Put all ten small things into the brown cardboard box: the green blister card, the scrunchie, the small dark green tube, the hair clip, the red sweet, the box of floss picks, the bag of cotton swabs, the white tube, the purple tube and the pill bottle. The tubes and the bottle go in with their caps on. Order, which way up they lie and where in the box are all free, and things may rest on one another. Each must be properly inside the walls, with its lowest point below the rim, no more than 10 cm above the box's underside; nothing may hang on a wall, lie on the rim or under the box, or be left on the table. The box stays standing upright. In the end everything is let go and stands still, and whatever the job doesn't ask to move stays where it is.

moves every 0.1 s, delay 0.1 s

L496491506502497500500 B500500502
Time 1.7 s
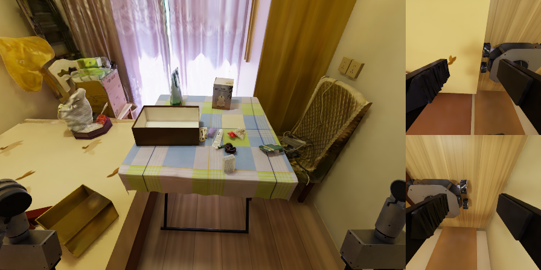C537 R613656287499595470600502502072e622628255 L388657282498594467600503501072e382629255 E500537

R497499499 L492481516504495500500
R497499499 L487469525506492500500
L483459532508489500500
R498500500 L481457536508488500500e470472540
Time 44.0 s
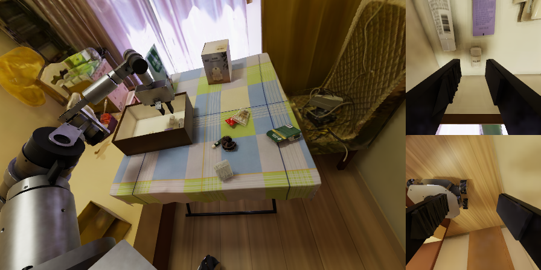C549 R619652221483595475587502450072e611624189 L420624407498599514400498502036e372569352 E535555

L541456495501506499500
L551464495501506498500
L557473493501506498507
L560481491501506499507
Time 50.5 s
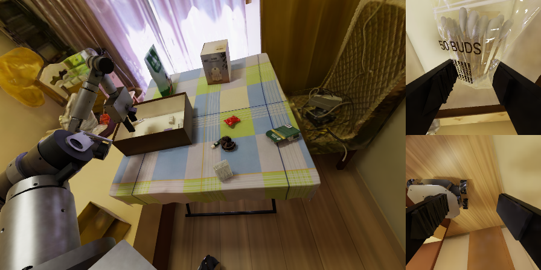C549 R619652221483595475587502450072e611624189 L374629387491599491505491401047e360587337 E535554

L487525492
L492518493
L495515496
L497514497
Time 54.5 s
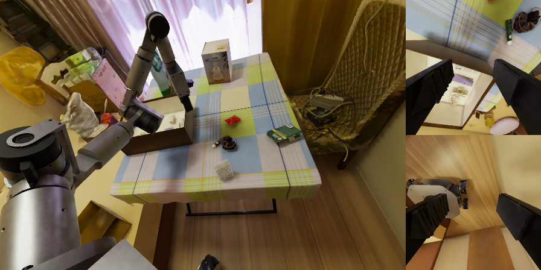C549 R619652221483595475587502450072e611624189 L456611387497600496542498409059e416581359 E535555

L562510500501492499500
L561514499501492499500
L555524499502491499500
L550533500502492500500
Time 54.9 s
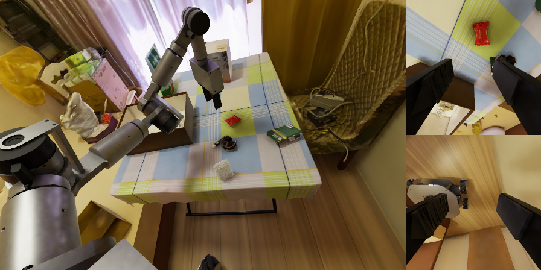C549 R619652221483595475586502450072e611624189 L483617387500600499554499416059e433581356 E535555

L530535499501494500500
L512534498501495500500
L503519499
L500504499
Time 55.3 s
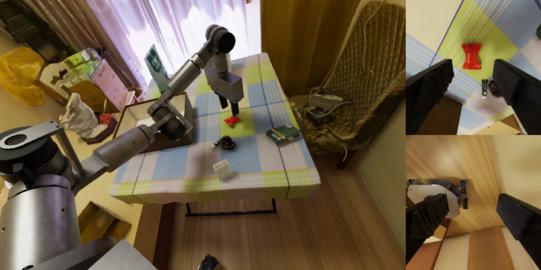C549 R619652221483595475586502450072e611624189 L491630387499600500560500420059e438584353 E535555

hold
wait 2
L499510501
L499520502
L498523502500499500495
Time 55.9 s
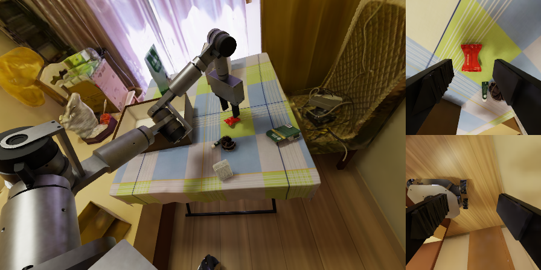C549 R619652221483595475586502450072e611624189 L491634388500600500560500420059e438586352 E535555

L498523502500499500495
L498519501
L499515500
L499514500
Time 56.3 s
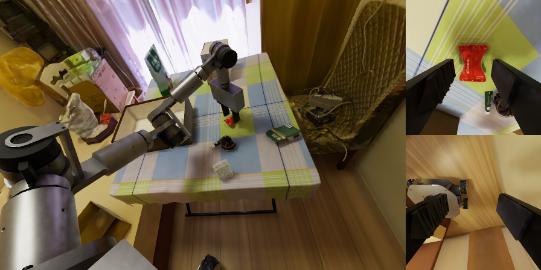C549 R619652221483595475586502450072e611624189 L491642388500600500561500421054e436589351 E535555

L499513500
L499512500
L499512499
L500507499499500500495
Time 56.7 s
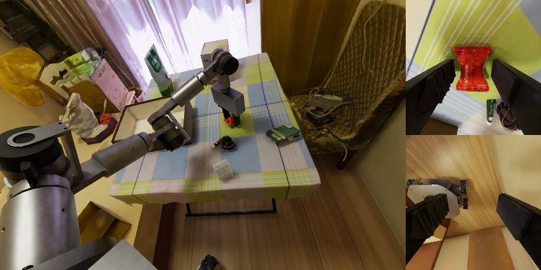C549 R619652221483595475586502450072e611624189 L491648388500600500561500421054e436591350 E535555

L500502500499500500495
L500500500500500500492
L499500500500500500495
L499500500500500500492
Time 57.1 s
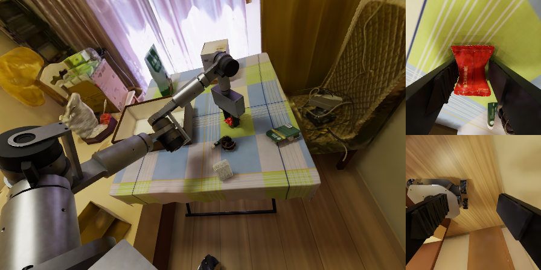C549 R619652221483595475586502450072e611624189 L490648388499600499561500421043e436591350 E535555

L500500500500500500495
L500500500500500500492
L500500500500500500495
L500486500500500500492
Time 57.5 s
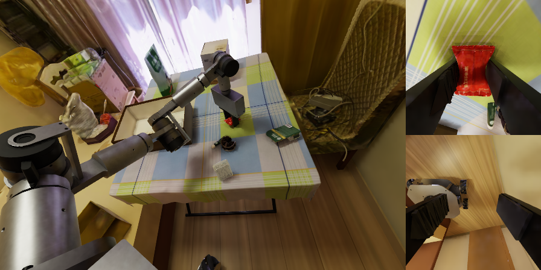C549 R619652221483595475586502450072e611624189 L491648388500600500561500421038e436590350 E535555

L500472501501500500495
L496456502501493500495
L491444502500486500495
L480445506500485499506
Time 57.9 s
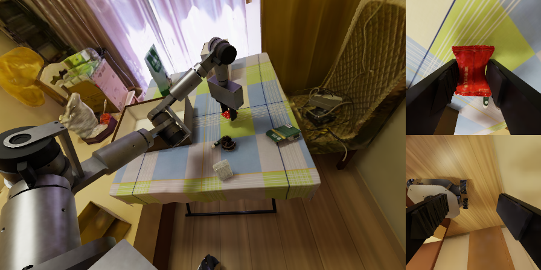C549 R619652221483595475587502450072e611624189 L488631388498600500569501428038e435586353 E535555

L468450508501485499500
L457461510501485499500
L450469512500485499500
L444478513500485500500
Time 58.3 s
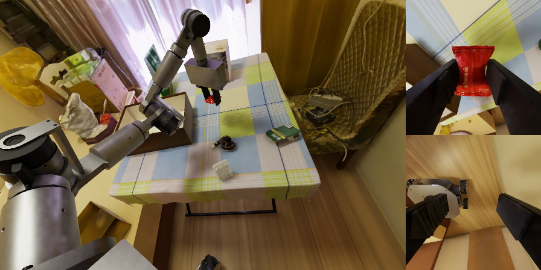C549 R619652221483595475587502450072e611624189 L470613392499600500584501446038e428581357 E535555

L442485513501485500500
L439492512501484500500
L439496512500484500500
L438500512500484500500e463505499
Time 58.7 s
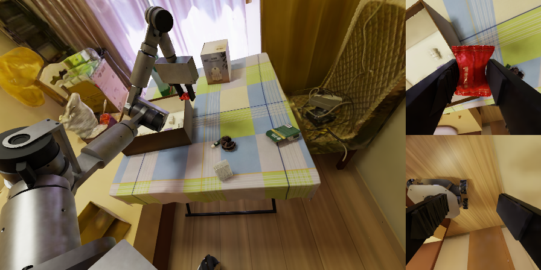C549 R619652221483595475587502450072e611624189 L444608397499600500595501468038e412582359 E535555

L439502513500484500500e462504497
L439506512500485500500
L439510512500485500500
L441517511500485501500
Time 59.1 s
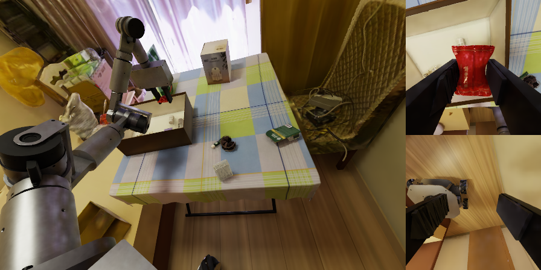C549 R619652221483595475587502450072e611624189 L418611402500600500600500490038e394583356 E535555

L442523510500486501500
L449535508500492501500
L456544507
L470547503
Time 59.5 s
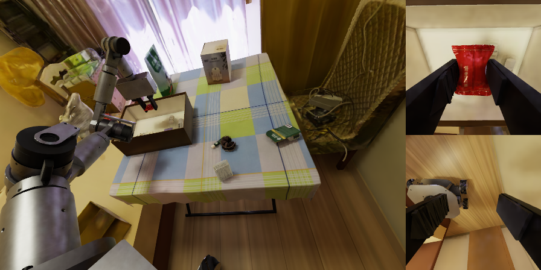C549 R619652221483595475587502450072e611624189 L396625406499600501600501503038e380587350 E535555

L483547500
L493536499
L498525498
L499520500
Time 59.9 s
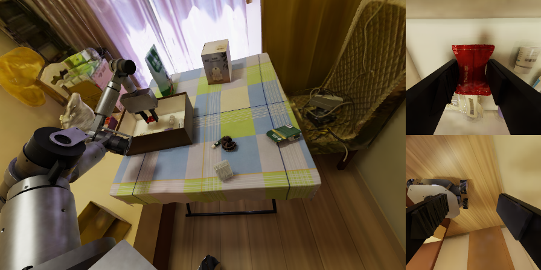C549 R619652221483595475587502450072e611624189 L392641406498600501600502504038e376593344 E535555

L499518499
L500510499
L500502499
hold
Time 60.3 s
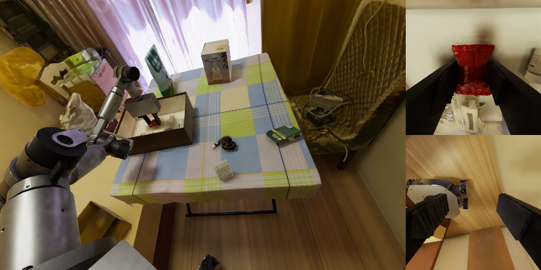C549 R619652221483595475587502450072e611624189 L392645406498600500600502504038e376595343 E535555

hold
L500500501500500499514
L500499501500500500512
hold
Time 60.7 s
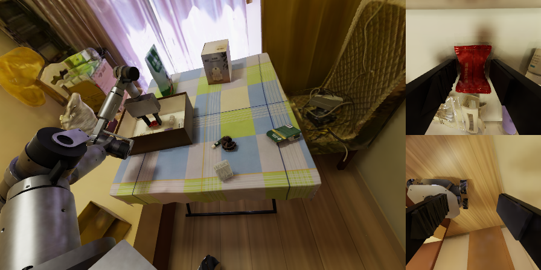C549 R619652221483595475587502450072e611624189 L392646406499600500600501504051e376595343 E535555

L500499500
L500490500
L500482500
L501475501500503499500
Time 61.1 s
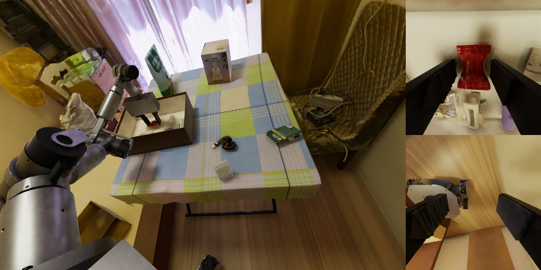C549 R619652221483595475587502450072e611624189 L392642406498600500600502504050e376593344 E535555

L502471500500506499500
L508460496500511500500
L516450492500516500500
L528454486501518500500
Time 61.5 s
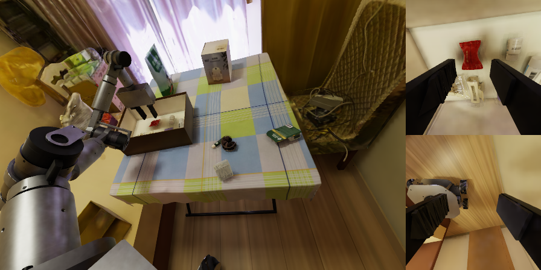C549 R619652221483595475587502450072e611624189 L395625404499600499599501487050e378588349 E535555

L538461481501519499500
L546471477501519499500
L550479474501519499500
L551487472500519499495
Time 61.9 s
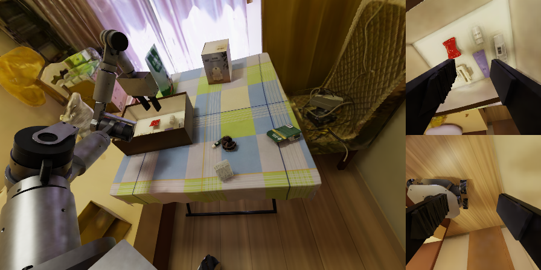C549 R619652221483595475587502450072e611624189 L414611394499600500591501459050e387585353 E535555

L552492471500519500495
L553496470500519500493
L554499470500519499494
L553503470500519499500
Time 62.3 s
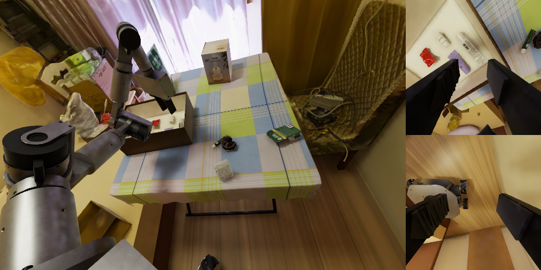C549 R619652221483595475587502450072e611624189 L436610381499600500576500434040e402588355 E535555

L552506471500519500500e529503499
L552511471500519500495e526503498
L549515471501518500495
L543527473500510500500
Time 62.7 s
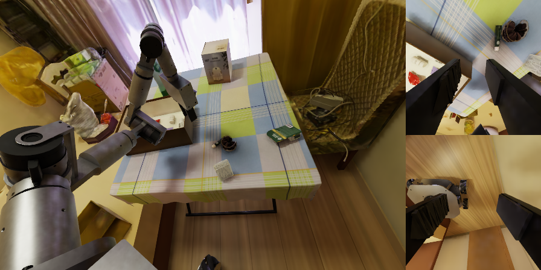C549 R619652221483595475587502450072e611624189 L459614369499600500554500416035e414592354 E535555

L538537477
L521537486
L508533493
L501518497
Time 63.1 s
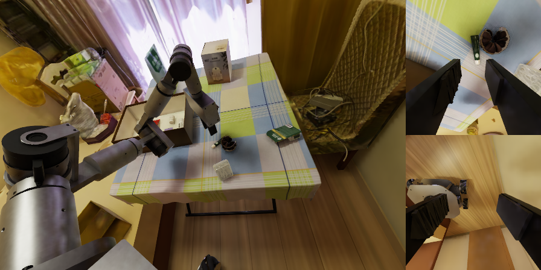C549 R619652221483595475587502450072e611624189 L470629362500600500552500415035e419597349 E535555

L499505499
hold
hold
L499509497500497500500
L498518495500495500500
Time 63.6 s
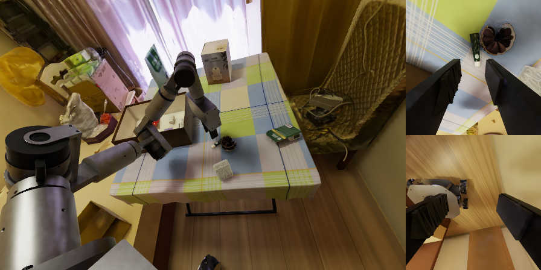C549 R619652221483595475587502450072e611624189 L470632362500600500554500416035e417600347 E535555

L497524494500494500500
L498527493500492500500
L498522494500495501500
L498516496500498501500
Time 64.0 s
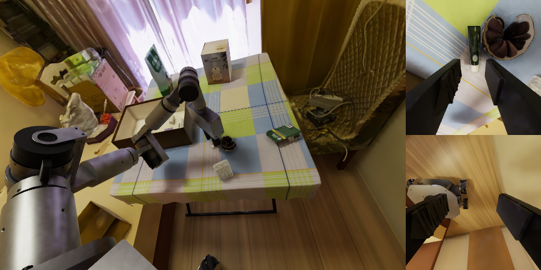C549 R619652221483595475587502450072e611624189 L469642359499600500561500421035e413604344 E535555

L499513499
L499512500
L499511499
L499510499
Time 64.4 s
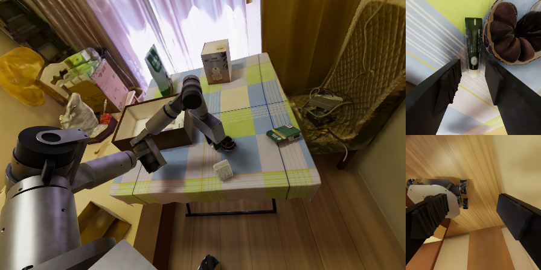C549 R619652221483595475587502450072e611624189 L469647359500600500562500422035e411606342 E535555

L500505500500500500495
L500502500500500500495
L500500500500500500492
L500500500500500500495
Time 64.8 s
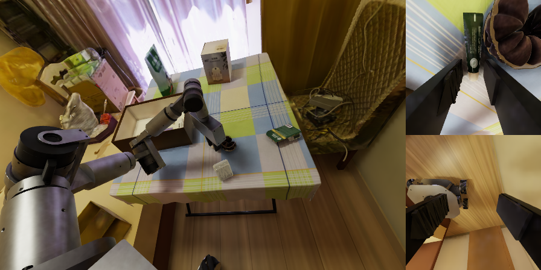C549 R619652221483595475587502450072e611624189 L469649359500600500562500422025e411607341 E535555

L500500500500500500492
L500500500500500500495
L500500500500500500492
L500500500500500500495
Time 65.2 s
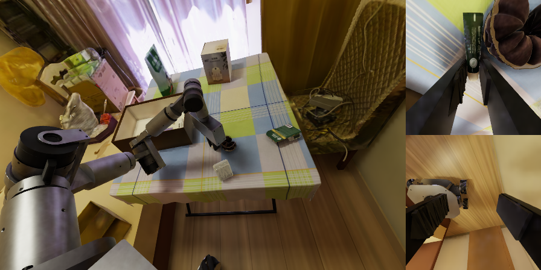C549 R619652221483595475587502450072e611624189 L469649359500600500562500422016e411607341 E535555

L500500500500500500493
L500500500500500500495
L500487500500500500494
L500474500500500500506
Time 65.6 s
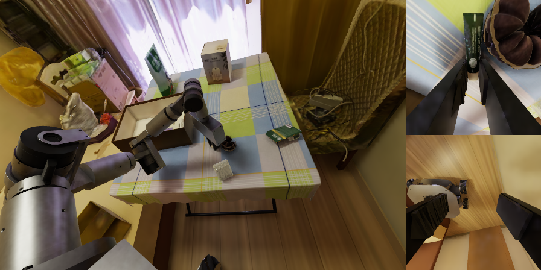C549 R619652221483595475587502450072e611624189 L468647359499600500562501421015e412606342 E535555

L499458503500492499500
L496446505500485499500
L489445511501484499500
L481447517501483499500
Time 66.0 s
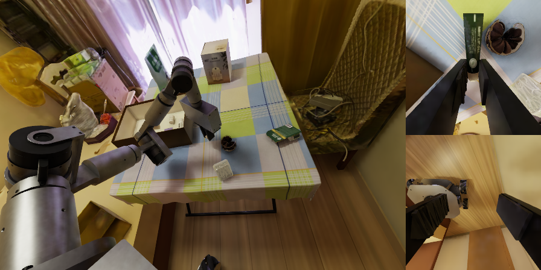C549 R619652221483595475587502450072e611624189 L466627361499600500575501434015e417600347 E535555

L470458523500483499500
L463466529500483499500
L457476532500482500500
L455485534501482500500
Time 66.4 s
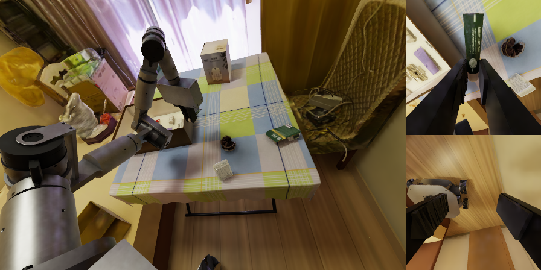C549 R619652221483595475587502450072e611624189 L450611372500600500590500456015e413592353 E535555

L452493534500482500500e452483509
L451498534500482500500e448483505
L449504534500482501500
L450509534500482500500
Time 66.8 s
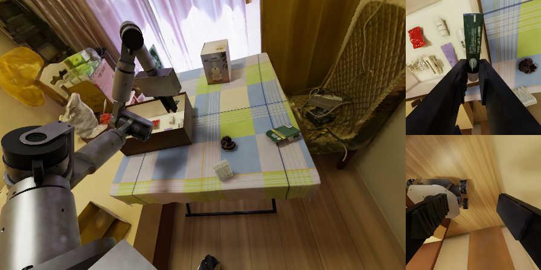C549 R619652221483595475587502450072e611624189 L429611387499600500598501482015e396587355 E535555

L453518531500483500500
L455526529500484501500
L463537523499491501500
L471546518
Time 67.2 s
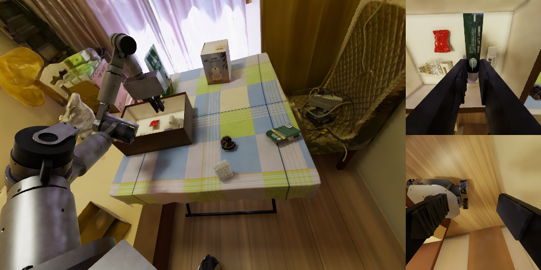C549 R619652221483595475587502450072e611624189 L411622400499600501600501503015e383587351 E535555

L481547510
L489545503
L495535501
L497525499
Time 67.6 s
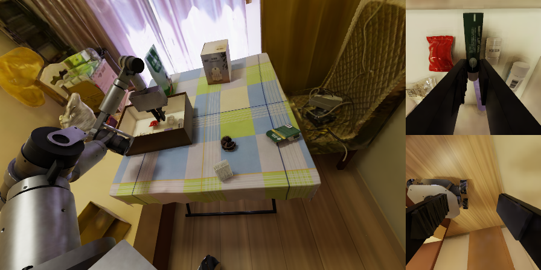C549 R619652221483595475587502450072e611624189 L405640403499600499600501504015e378592346 E535555

L499519499
L500517499
L500509499
L500502499
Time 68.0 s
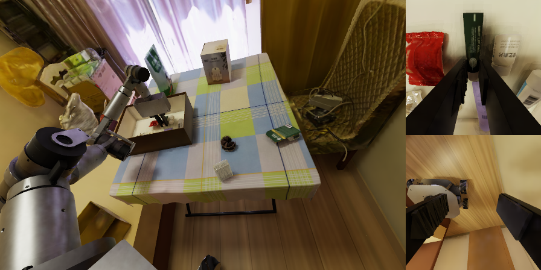C549 R619652221483595475587502450072e611624189 L406647403499600499600501503015e378594344 E535555

hold
hold
L500499500500500500516
L500499500500500500516
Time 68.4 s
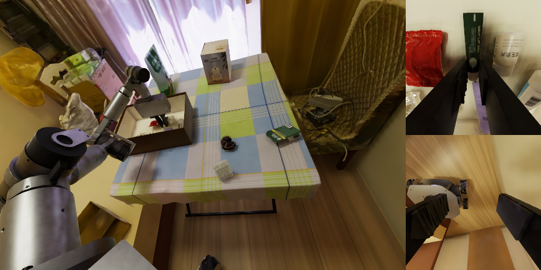C549 R619652221483595475587502450072e611624189 L405647403499600499600501504027e378594344 E535555

hold
L500499500
L500486500
L500474500
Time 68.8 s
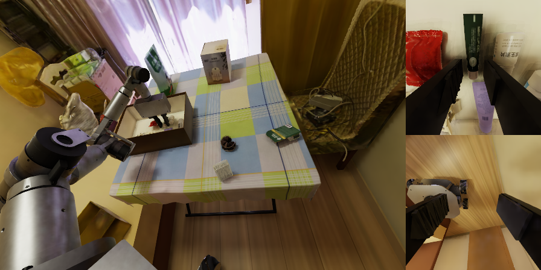C549 R619652221483595475587502450072e611624189 L405645402499600499600501503031e378593345 E535555

L505457503502497500500
L510445503503495500500
L525447506506496499500
L538451508509496498500
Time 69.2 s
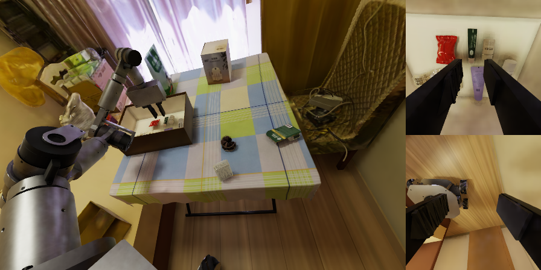C549 R619652221483595475587502450072e611624189 L410624404498600504600501510031e383588350 E535555

L549462505509496497508
L556472503509495496508
L560482496507496496509
L562488490505497495507
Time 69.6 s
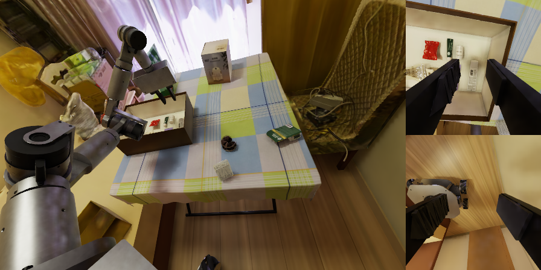C549 R619652221483595475587502450072e611624189 L434612404503599516598495517044e398586355 E535555

L561494482503497495508
L558497475501497496507e547511495
L554500468499497497508e548512492
L551501462497497497507
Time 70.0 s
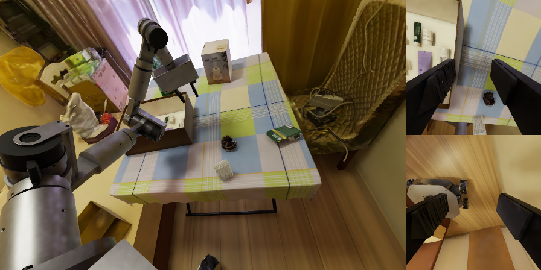C549 R619652221483595475587502450072e611624189 L459610394507598518597488523057e417590354 E535555

L546504457495498499508
L541506453494497500507
L535510450493497502508
L531514448492497503507
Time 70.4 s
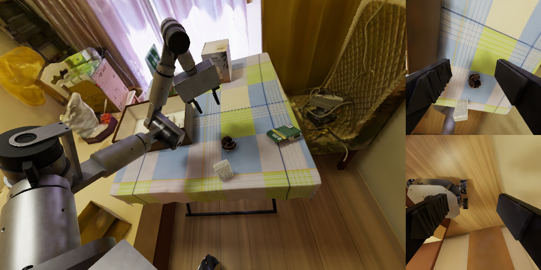C549 R619652221483595475587502450072e611624189 L476613374506599510595491530070e434595348 E535555

L526525451493497504500
L520535455493496505500
L511536471496497504500
L504534488498498502500
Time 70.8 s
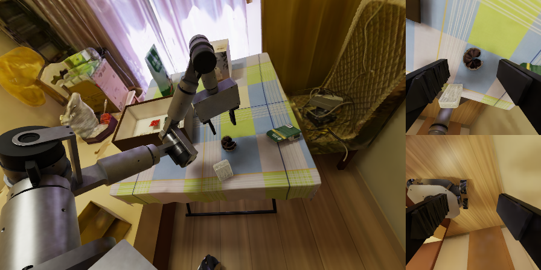C549 R619652221483595475587502450072e611624189 L485626356500600501594499535071e442601339 E535555

L500519495
L499504498
hold
hold
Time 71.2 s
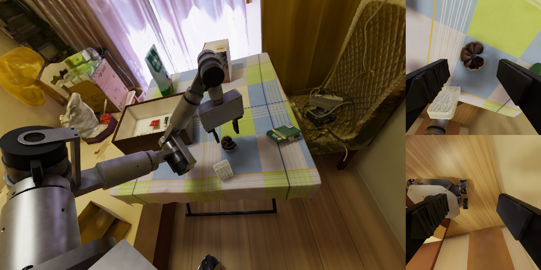C549 R619652221483595475587502450072e611624189 L485631355499600500593501536071e440606335 E535555

L499510500501492500500
L499521500501484499500
L498522499500487500500
L498519499499491500500
L499516499499495500500
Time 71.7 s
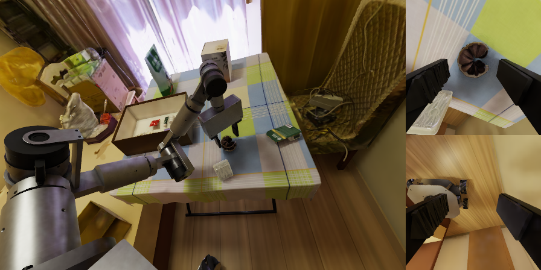C549 R619652221483595475587502450072e611624189 L485639355500600501584500554071e438609332 E535555

L499514499
L500514500
L500514500
L499513500
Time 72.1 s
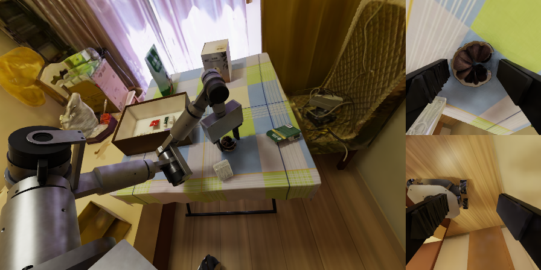C549 R619652221483595475587502450072e611624189 L485645355500600500583500555071e435612330 E535555

L499512500
L499507500500500500495
L499502500500500500495
L500500500500500500492
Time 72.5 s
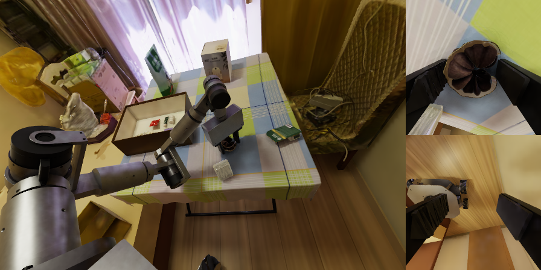C549 R619652221483595475587502450072e611624189 L485648355500600500583500555067e434613329 E535555

L500500500500500500492
L500500500500500500492
L500500500500500500492
L500500500500501500492
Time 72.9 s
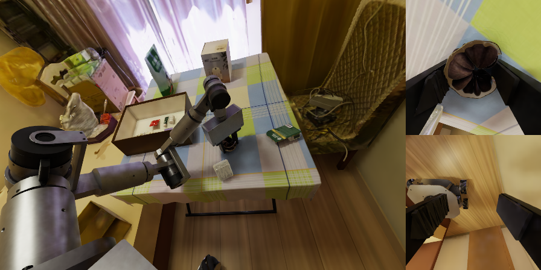C549 R619652221483595475587502450072e611624189 L485648355500600500583500555052e434613329 E535555

L500500500500500500492
L500500500500500500492
L500500500500500500492
L500500500501500500492
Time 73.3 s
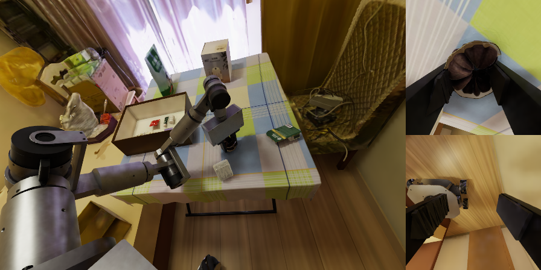C549 R619652221483595475587502450072e611624189 L485648355500600500584500555042e434613329 E535555

L500500500500500500495
L500500500500500500495
L500499500500500500506
hold
